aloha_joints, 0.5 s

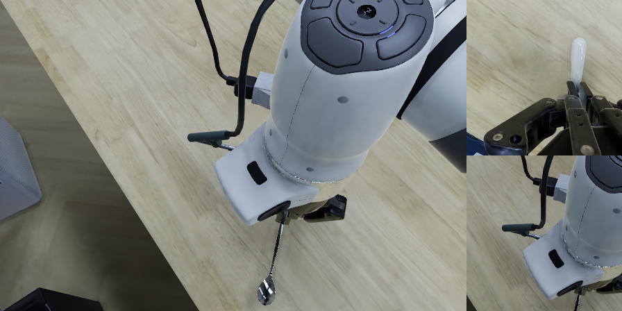R joints 1 46 -1 -104 2 151 -33, 636 4 54, 0 0 -100, -53 85 0, 9. Camera 791 70 535, -30 -34 -89, -75 66 0
[0.018, 0.802, -0.013, -1.817, 0.031, 2.631, -0.578, 0.10]

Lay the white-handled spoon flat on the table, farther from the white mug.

[0.261, 0.695, -0.041, -2.006, 0.052, 2.713, -0.219, 0.00]
